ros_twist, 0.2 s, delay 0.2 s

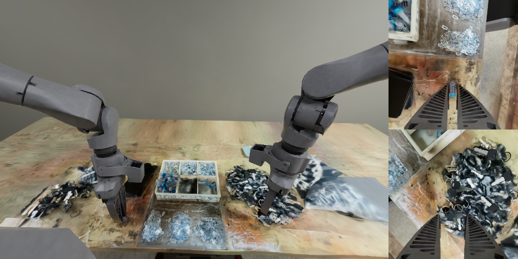R 86 -221 58, 0 0 -100, 78 -63 0, 58. L 54 273 22, -23 -1 -97, -97 -5 23, 18. Base. Camera -225 23 552, 84 1 -54, 1 -100 0

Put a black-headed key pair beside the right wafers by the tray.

right_twist: {linear: {x: 0.008, y: 0.008, z: 0.000}, angular: {x: 0.01, y: -0.02, z: 0.01}}
right_gripper: {position: 0.058}
left_twist: {linear: {x: 0.003, y: 0.001, z: -0.001}, angular: {x: 0.00, y: 0.00, z: 0.00}}
left_gripper: {position: 0.030}
cmd_vel: {linear: {x: 0.000, y: 0.000}, angular: {z: 0.00}}
